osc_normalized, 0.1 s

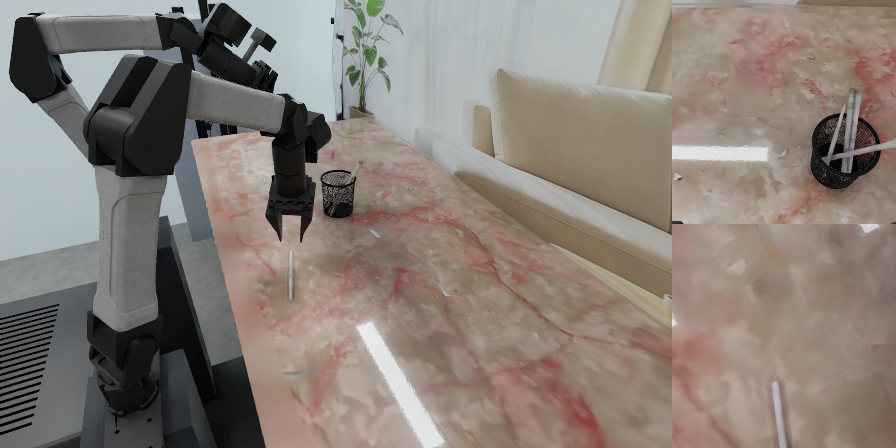R 303 -22 76, 6 22 -97, 91 -41 -4, 38. L 340 219 232, 76 0 -65, -1 -100 -1, 31. Camera 142 -631 530, 32 76 -56, 92 -39 0

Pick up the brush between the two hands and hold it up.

[-0.026, -0.017, -0.032, -0.071, 0.042, 0.025, -0.02, 0.000, 0.000, 0.000, 0.000, 0.000, 0.000, 0.17]
